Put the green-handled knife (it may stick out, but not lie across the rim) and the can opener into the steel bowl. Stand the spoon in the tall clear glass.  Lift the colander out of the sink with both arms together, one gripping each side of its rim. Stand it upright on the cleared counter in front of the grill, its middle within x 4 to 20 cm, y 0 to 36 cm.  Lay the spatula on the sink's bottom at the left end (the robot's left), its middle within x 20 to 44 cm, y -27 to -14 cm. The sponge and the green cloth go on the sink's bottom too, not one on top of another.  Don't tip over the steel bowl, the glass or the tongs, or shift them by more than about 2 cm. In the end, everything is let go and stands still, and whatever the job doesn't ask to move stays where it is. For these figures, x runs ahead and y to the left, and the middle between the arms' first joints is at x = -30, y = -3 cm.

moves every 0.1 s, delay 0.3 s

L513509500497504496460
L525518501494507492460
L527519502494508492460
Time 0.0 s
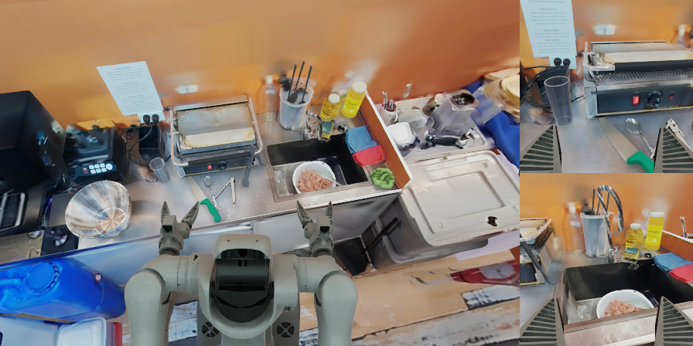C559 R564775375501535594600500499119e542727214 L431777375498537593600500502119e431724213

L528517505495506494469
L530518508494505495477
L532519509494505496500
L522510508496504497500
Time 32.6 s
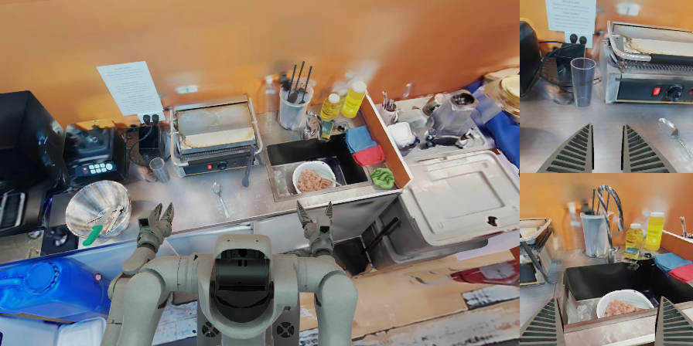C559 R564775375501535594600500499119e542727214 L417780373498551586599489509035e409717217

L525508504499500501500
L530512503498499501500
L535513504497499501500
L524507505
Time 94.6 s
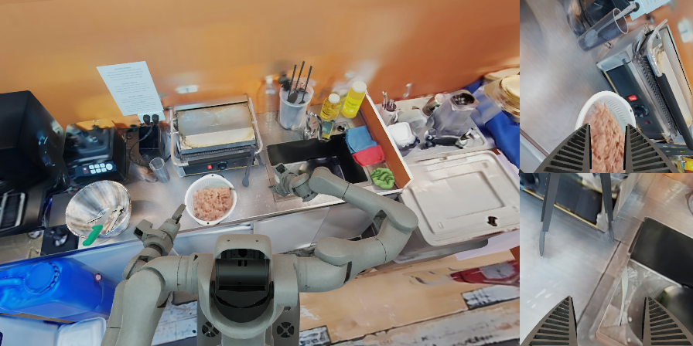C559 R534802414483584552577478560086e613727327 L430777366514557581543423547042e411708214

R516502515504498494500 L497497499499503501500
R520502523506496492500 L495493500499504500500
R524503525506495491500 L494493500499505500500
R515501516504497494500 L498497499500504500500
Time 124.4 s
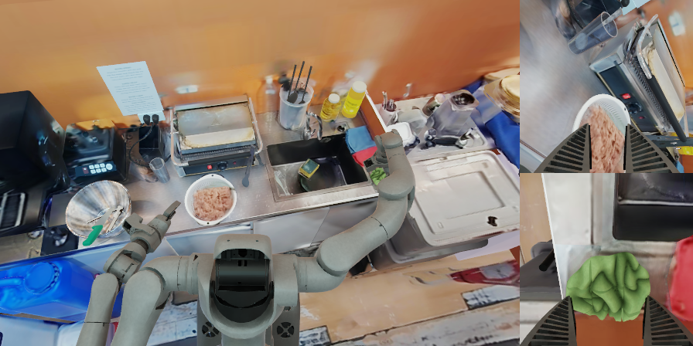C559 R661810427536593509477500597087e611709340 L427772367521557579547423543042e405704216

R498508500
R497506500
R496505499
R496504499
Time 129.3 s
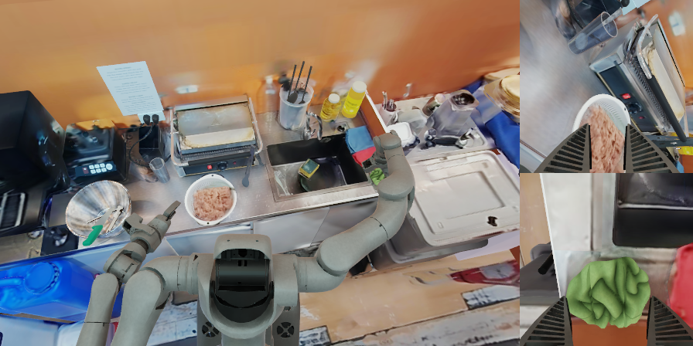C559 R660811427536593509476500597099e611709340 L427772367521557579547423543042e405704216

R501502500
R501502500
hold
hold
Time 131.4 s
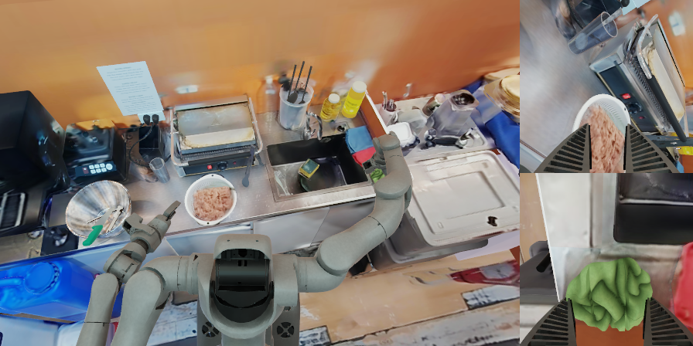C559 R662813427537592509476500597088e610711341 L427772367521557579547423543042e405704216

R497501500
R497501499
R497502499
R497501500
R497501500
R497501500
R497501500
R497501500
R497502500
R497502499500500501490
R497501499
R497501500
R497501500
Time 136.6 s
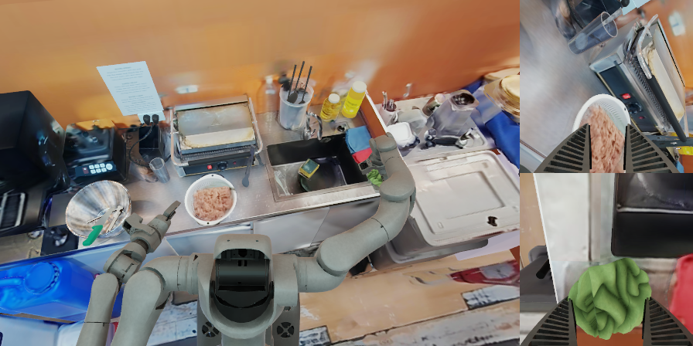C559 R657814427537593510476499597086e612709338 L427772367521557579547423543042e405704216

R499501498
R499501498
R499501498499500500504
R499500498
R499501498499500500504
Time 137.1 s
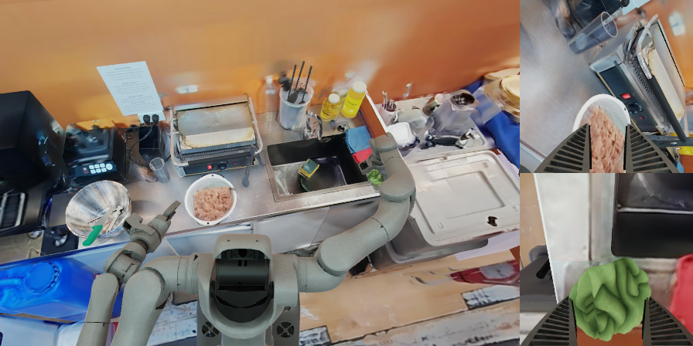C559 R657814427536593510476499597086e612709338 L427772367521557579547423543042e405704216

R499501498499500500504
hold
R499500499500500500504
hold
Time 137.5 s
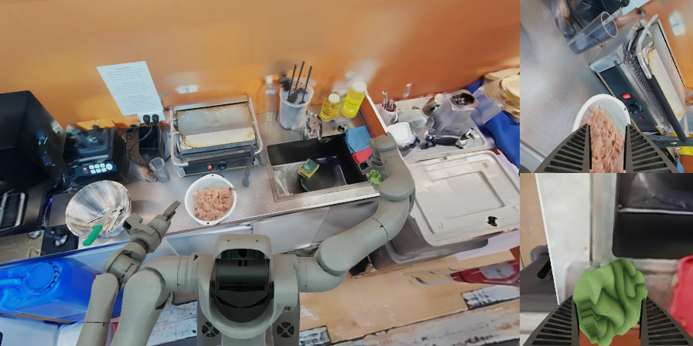C559 R657814426537593509476500597076e612709338 L427772367521557579547423543042e405704216

R501500499500500500504
hold
R501500499500500500506
hold
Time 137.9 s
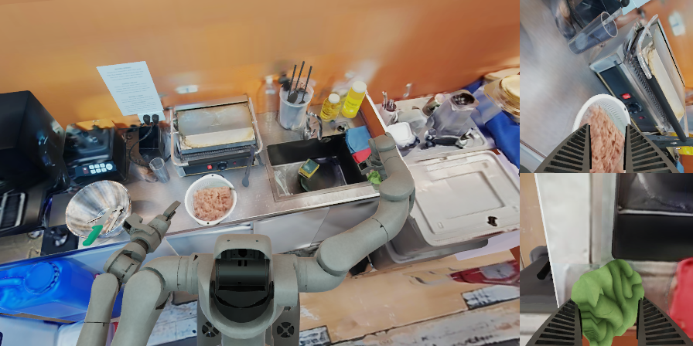C559 R656814426536593509475500597070e612709338 L427772367521557579547423543042e405704216

hold
R501501499500501500504
R501502499
R501501499
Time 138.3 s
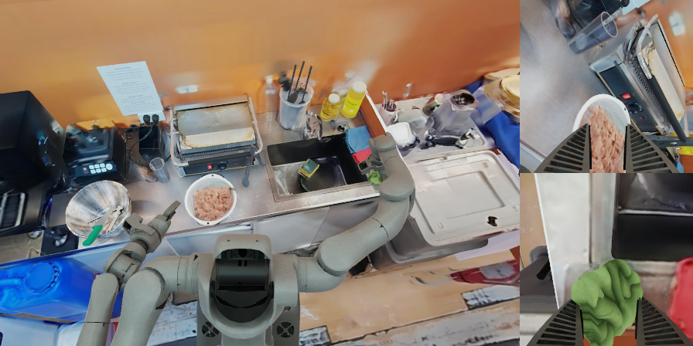C559 R657814426536593509475500597068e612709338 L427772367521557579547423543042e405704216

R501501499500500500504
R500502498
R500502498
R500500498500500500504
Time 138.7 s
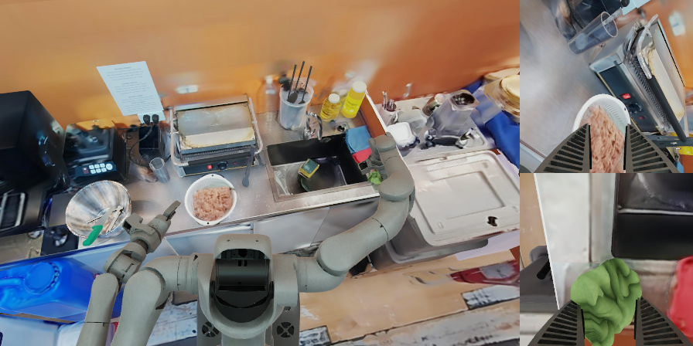C559 R657814426536593509476500597064e612709338 L427772367521557579547423543042e405704216

hold
hold
R501500499499500500504
hold
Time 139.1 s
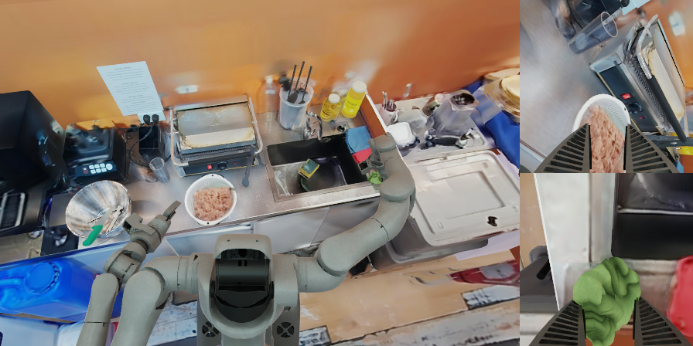C559 R657814426536593510476499597060e612709338 L427772367521557579547423543042e405704216

R500501498
R499502498500500500504
R499501498
R499501498
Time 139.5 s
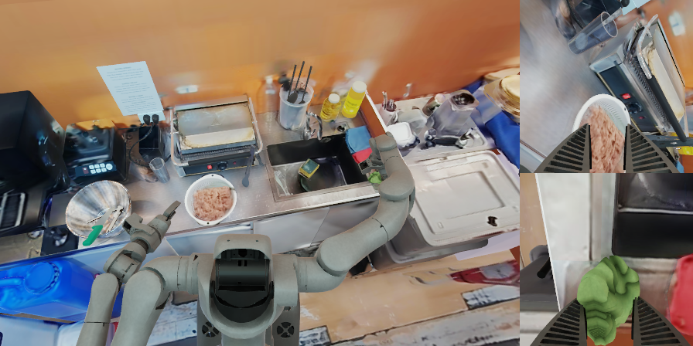C559 R657813427537593509476500597058e612709338 L427772367521557579547423543042e405704216

R499501499
R499501499
R499501499
R499501498
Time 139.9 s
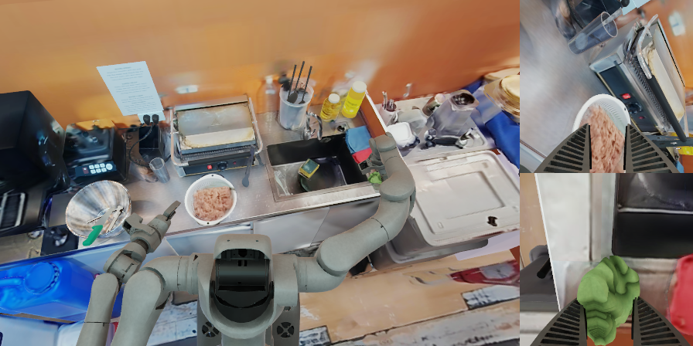C559 R657813426537593509476500597058e612709338 L427772367521557579547423543042e405704216

R499501498
R499501499
R499501499
R499501499499500500514
R499500499499500500510
R499497499500500500506
R500493499
R502489500
R504487501
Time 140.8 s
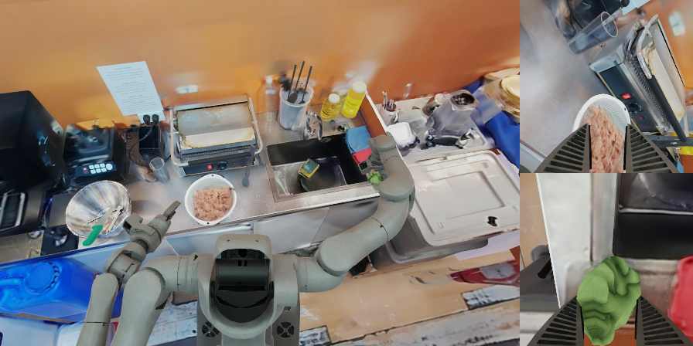C559 R656814426536593509475501597067e612709338 L427772367521557579547423543042e405704216

R505491499501501500495
R506495497501501500495
R507497496500500499492
R506496497500500499494
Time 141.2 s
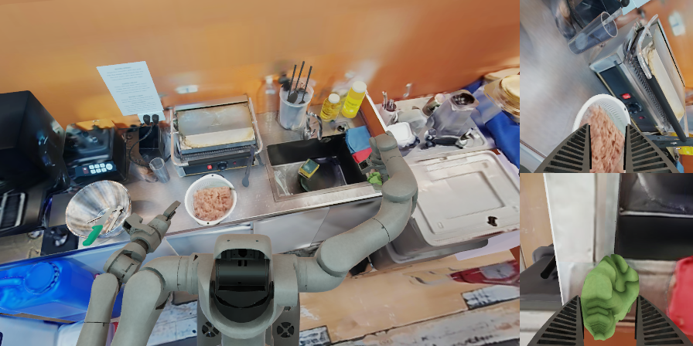C559 R656811425536593509476500597066e613707337 L427772367521557579547423543042e405704216

R504496499
R503497500501500499490
R503497501501500499495
R503497502501500500490
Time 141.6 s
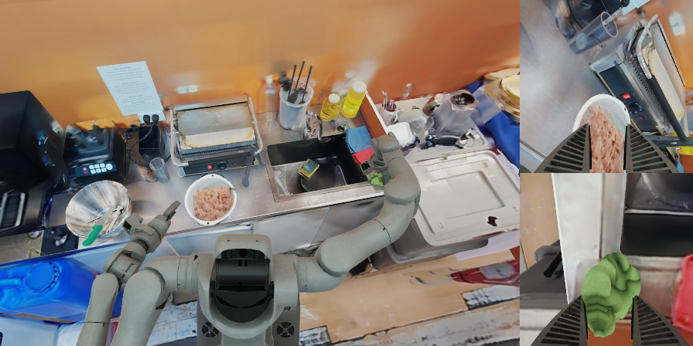C559 R657811424536593508476501597057e614707336 L427772367521557579547423543042e405704216

R503496503501500500490
R502497503501500500490
R501497503501500500490
R500498502501500500490
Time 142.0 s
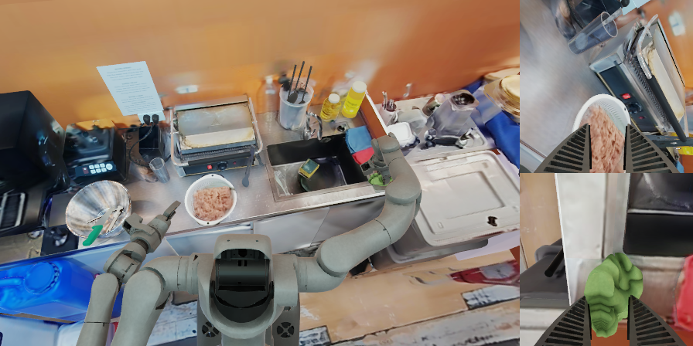C559 R658811423536593508476501597043e614707335 L427772367521557579547423543042e405704216

R499498502500500500490
R499499502500500500490
R499499502500500500490
R499499501500500500495
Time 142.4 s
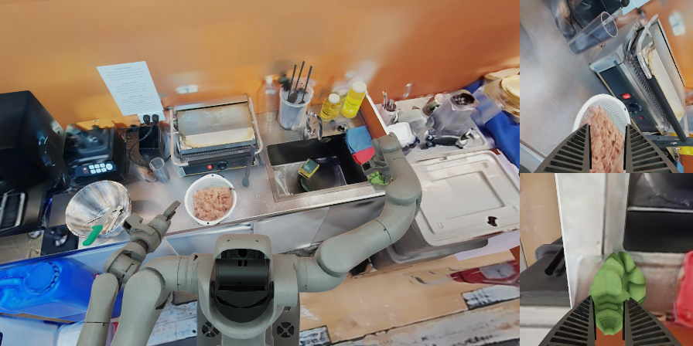C559 R659810423537593509476500597033e614707335 L427772367521557579547423543042e405704216

R499499501501500500495
R499500501501500500495
R500499501500500500505
hold
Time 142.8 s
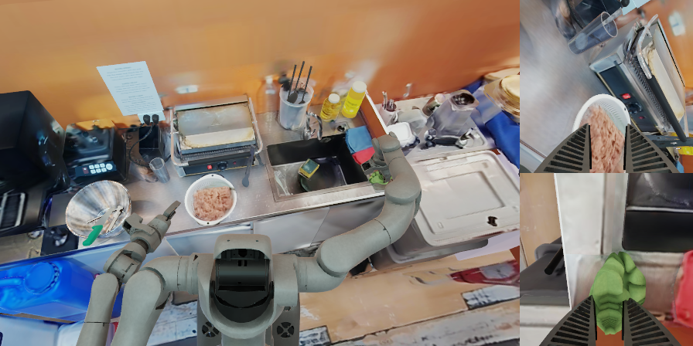C559 R658810423537593509476501597033e614707336 L427772367521557579547423543042e405704216

hold
hold
hold
R498493500
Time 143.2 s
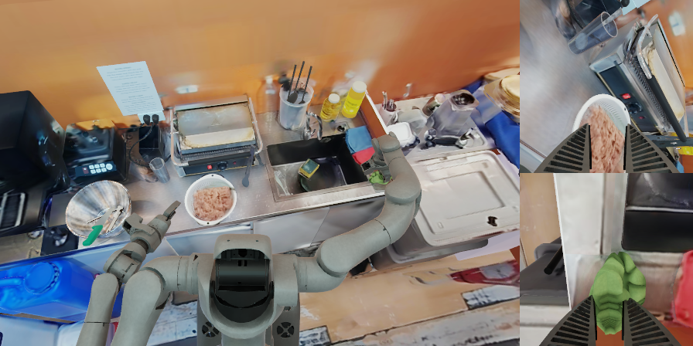C559 R658810424537593509475501597033e614706335 L427772367521557579547423543042e405704216

R497486500
R498480501
R501478502
R503485503
R503492503
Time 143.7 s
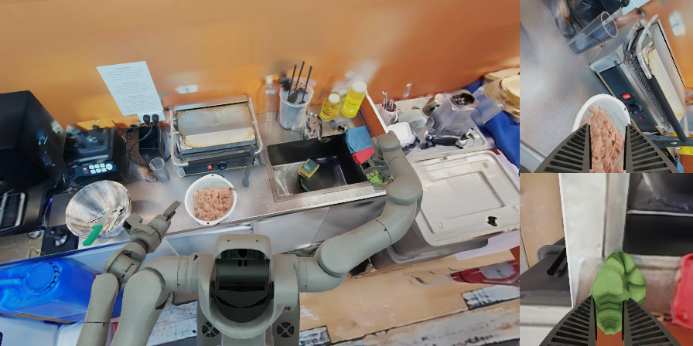C559 R656807423536593508475501597033e615705335 L427772367521557579547423543042e405704216

R503496502
R503496502
R504496502
R504496502
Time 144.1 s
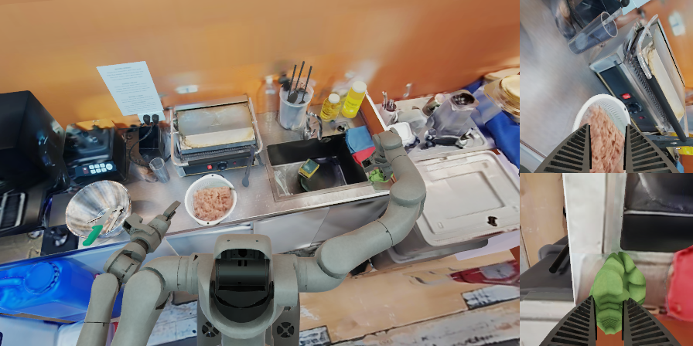C559 R656804423536593508475501597033e615704334 L427772367521557579547423543042e405704216

R504496502
R504496502
R504496502
R503497501
R502498501
hold
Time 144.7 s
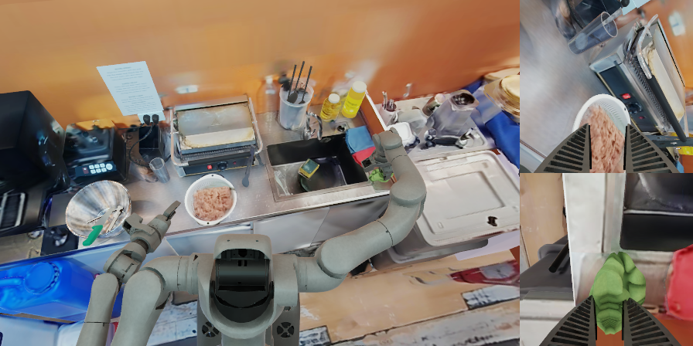C559 R657804423536593508475501597033e615704334 L427772367521557579547423543042e405704216

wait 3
R485499504
R470498507
R461498509501498501500
R475499507
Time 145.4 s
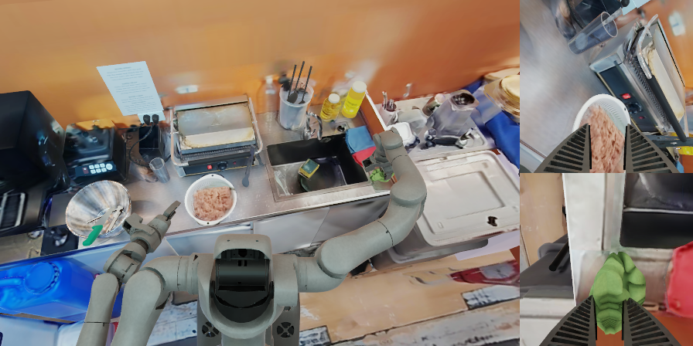C559 R656803423537593508476501597033e615703334 L427772367521557579547423543042e405704216

R476499506
R469500507500499501500
R459500510
R474501506
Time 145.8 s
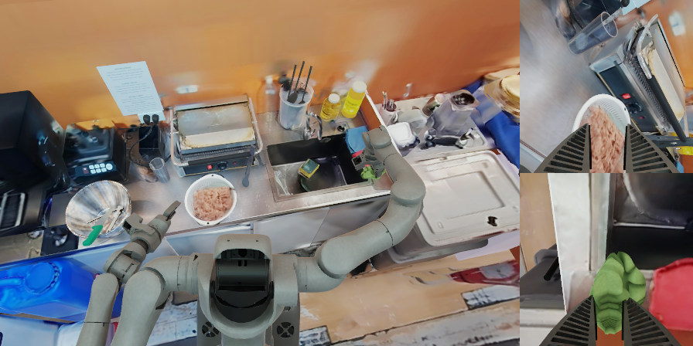C559 R646802426537592509475500597032e615702335 L427772367521557579547423543042e405704216

R474503507500498500500
R467505509501497500500e493493510
R460507510501496500500e491493513
R474501510
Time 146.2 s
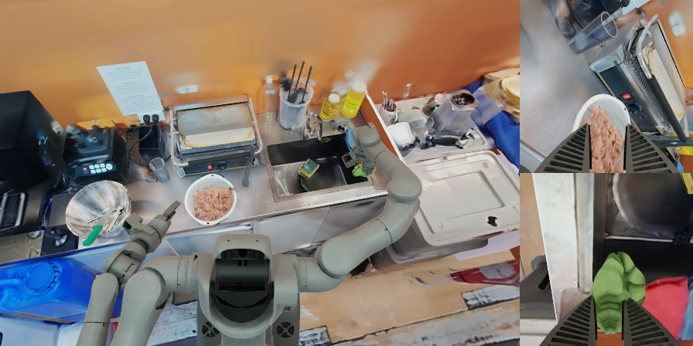C559 R635802430536592511473499596032e613701338 L427772367521557579547423543042e405704216

R476507511501497500500
R473514513501496500500
R467519515501494500500
R475527513502494500500
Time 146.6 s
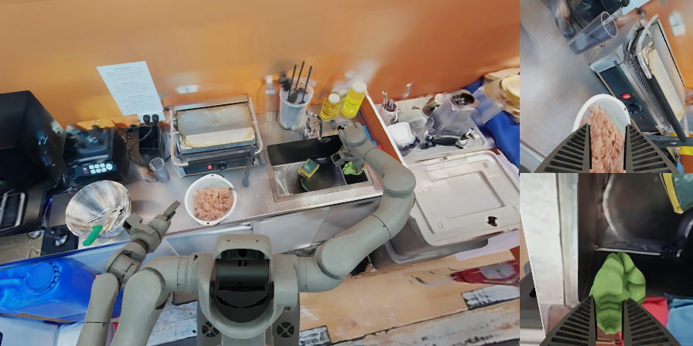C559 R624804434537592514469498595032e610701342 L427772367521557579547423543042e405704216

R484535512502495500500
R490537510501496499500e487515510
R494538505500497499500
R497540500
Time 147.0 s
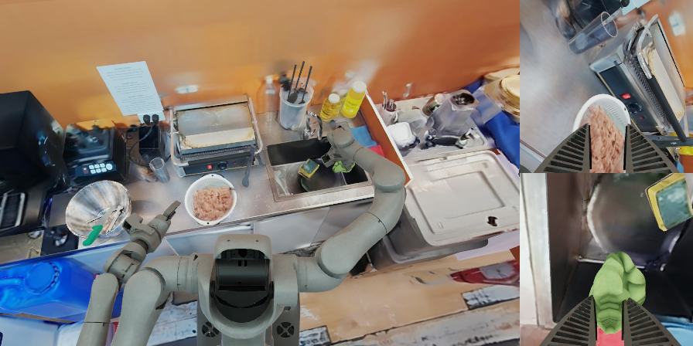C559 R615812440536591519463495593032e606704346 L427772367521557579547423543042e405704216

R500543497
R498529496
R497529496
R498535499
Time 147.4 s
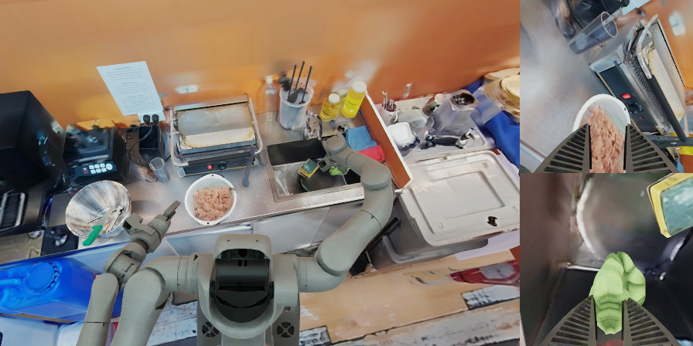C559 R615826443537590521461494592032e601711349 L427772367521557579547423543042e405704216

R498541497
R497530496
R496525496
R497524498
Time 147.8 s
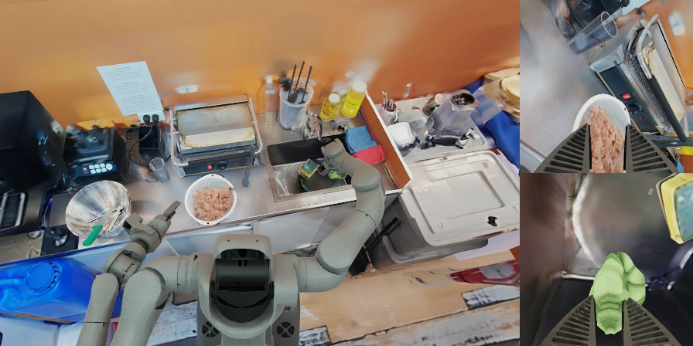C559 R616837444537590521461494592032e597718350 L427772367521557579547423543042e405704216

R496524497
R496521497
R495516497
R495514496
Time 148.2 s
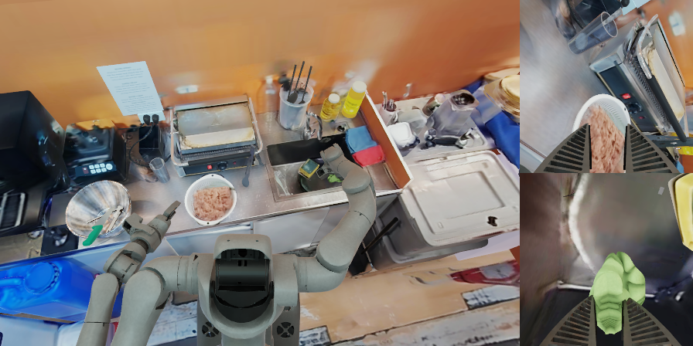C559 R617844444537590521461495592032e593724351 L427772367521557579547423543042e405704216

R495513497
R496512497
R495511497
R495510498
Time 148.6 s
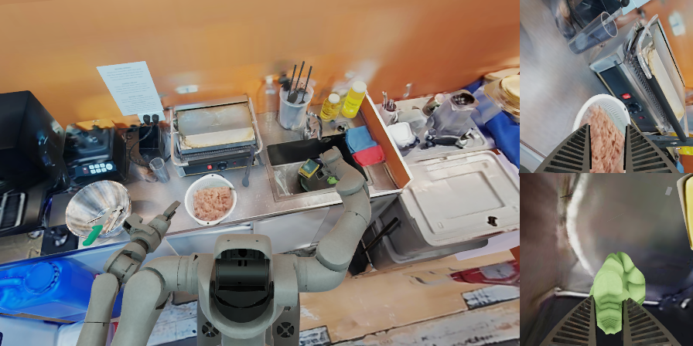C559 R617848444537590521461495592032e589729351 L427772367521557579547423543042e405704216

R495510498
R495510498
R495508497499500501540
R495506497499500501540
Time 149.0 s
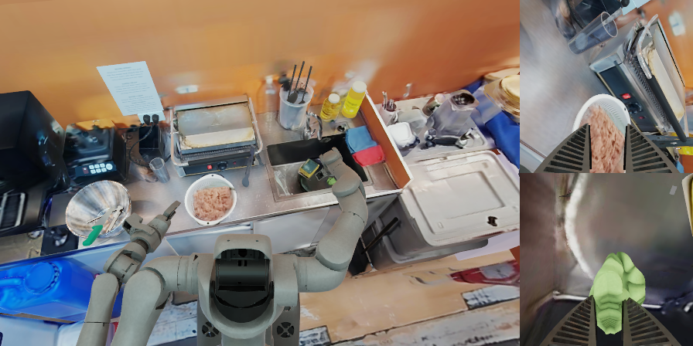C559 R618850444537590521461495592032e587731351 L427772367521557579547423543042e405704216

R495505497500499501540
R495504496500499501522
R498502498500500501512
Re497505499
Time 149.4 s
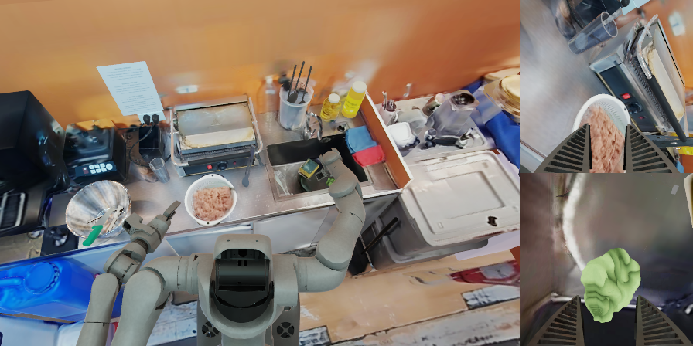C559 R616852444537591521460495592077e585733351 L427772367521557579547423543042e405704216

Re497505499
R501506493
R500505495
R500504496
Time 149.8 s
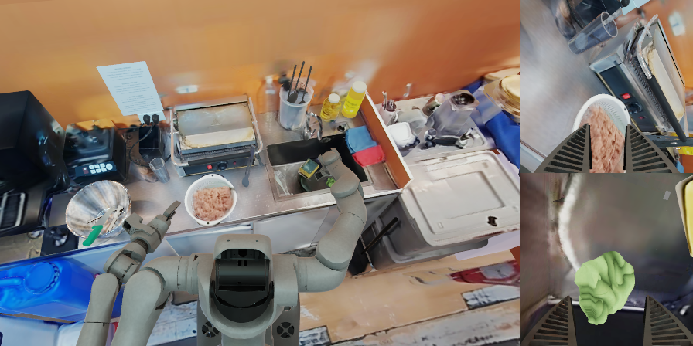C559 R616851445536591522460494592088e586732351 L427772367521557579547423543042e405704216

R499504496
R497504496
R497504496
R498503496
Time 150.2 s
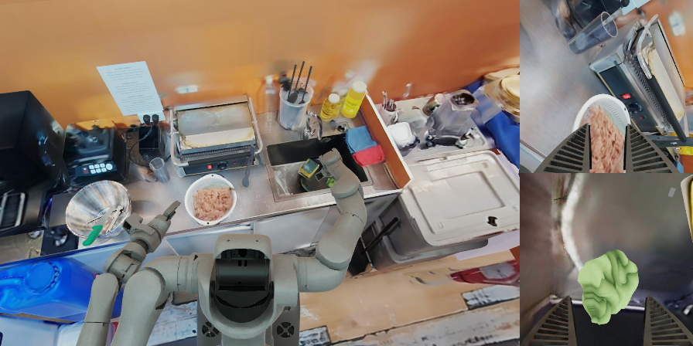C559 R617851444536591521461494592088e586733350 L427772367521557579547423543042e405704216

R500503497
R501502498
R500502498
R497504497
